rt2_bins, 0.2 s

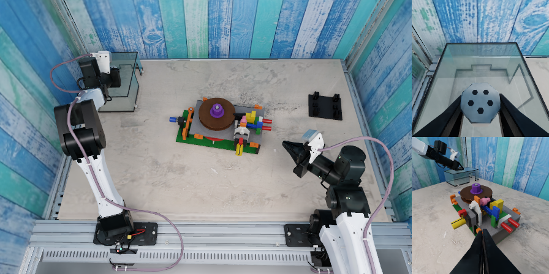R 218 -190 211, 69 70 -19, 71 -70 -1, 0. L 590 422 119, 88 -2 -47, 0 -100 4, 37. Camera -177 29 949, 49 2 -87, 2 -100 -2

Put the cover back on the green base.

0 128 128 128 128 128 128 255 128 128 129 128 128 128 255
